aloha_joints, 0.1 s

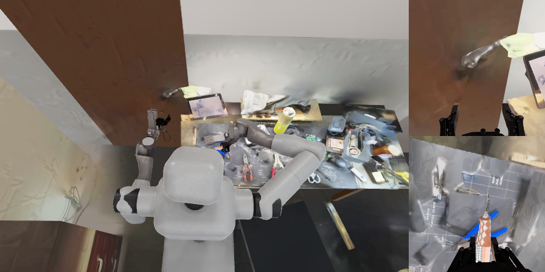R joints 88 48 -109 -108 26 38 45, 386 -121 68, 10 23 -97, 98 16 14, 23. L joints 1 10 2 -101 -7 28 -5, 567 236 108, 94 -14 -31, -15 -99 0, 70. Camera -164 -32 1217, 48 1 -88, 3 -100 0
[0.013, 0.171, 0.041, -1.767, -0.126, 0.487, -0.092, 1.00, 1.543, 0.841, -1.910, -1.877, 0.446, 0.668, 0.778, 0.33]

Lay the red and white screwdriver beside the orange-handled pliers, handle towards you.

[0.013, 0.171, 0.041, -1.767, -0.126, 0.487, -0.092, 1.00, 1.473, 0.917, -1.817, -1.921, 0.653, 0.868, 0.696, 0.00]
